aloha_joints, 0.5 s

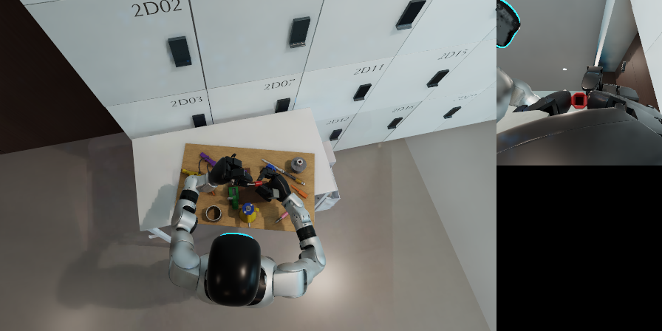R joints -21 -32 25 10 69 8 26, 296 -42 224, -21 68 70, 96 30 0, 15, tips -26 75 134, -26 96 126, -55 42 57. L joints -49 22 -25 55 47 -77 48, 298 -9 234, -23 -95 -22, 7 -25 97, 27, tips 27 64 128, 31 100 127, 56 43 50. Camera -14 -21 1181, 36 2 -93, 8 -100 1
[-0.849, 0.389, -0.442, 0.956, 0.825, -1.336, 0.843, 0.28, 0.027, 0.064, 0.128, 0.031, 0.100, 0.127, 0.056, 0.043, 0.050, -0.368, -0.564, 0.444, 0.171, 1.209, 0.135, 0.446, 0.16, -0.026, 0.075, 0.134, -0.026, 0.096, 0.126, -0.055, 0.042, 0.057]

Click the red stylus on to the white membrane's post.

[-0.812, 0.362, -0.434, 0.856, 0.864, -1.248, 0.856, 0.34, 0.026, 0.064, 0.128, 0.031, 0.100, 0.127, 0.056, 0.043, 0.050, -0.368, -0.564, 0.444, 0.171, 1.209, 0.135, 0.446, 0.00, -0.026, 0.075, 0.134, -0.026, 0.096, 0.126, -0.055, 0.042, 0.057]
